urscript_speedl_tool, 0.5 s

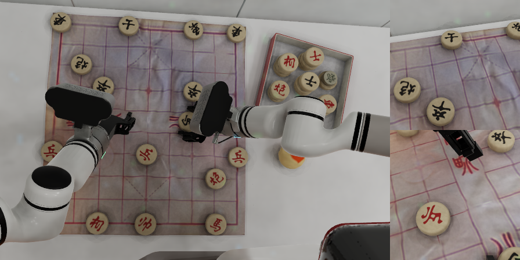R 84 851 167, -47 87 16, 33 0 94, 54. L -78 792 168, 13 87 48, 97 0 -25, 55. Camera 870, 11 98 17, 99 -11 0

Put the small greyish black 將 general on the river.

speedl(in_tool([0.000, -0.005, 0.000, 0.01, 0.00, 0.00]), a=5) # right
rq_move(40) # right
speedl(in_tool([0.000, 0.000, 0.000, 0.00, 0.00, 0.00]), a=5) # left
rq_move(19) # left
